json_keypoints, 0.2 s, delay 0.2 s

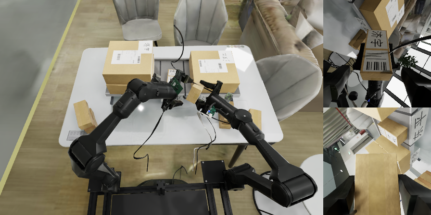R 318 -119 307, 79 57 -24, -51 37 -78, 62. L 263 -43 378, 35 -73 -59, 49 -39 78, 83. Camera -136 49 954, 50 0 -87, -1 -100 -1
{"right": {"points": [223.9, -187.5, 335.8, 339.1, -134.6, 338.8, 297.7, -104.0, 275.2]}, "left": {"points": [221.3, 44.6, 448.3, 288.8, -63.0, 418.2, 237.9, -23.2, 337.9]}}

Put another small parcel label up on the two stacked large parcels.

{"right": {"points": [223.7, -187.3, 335.8, 336.3, -132.6, 334.6, 300.5, -106.0, 279.5]}, "left": {"points": [235.8, 14.5, 424.8, 301.3, -94.9, 396.2, 250.1, -55.3, 315.3]}}
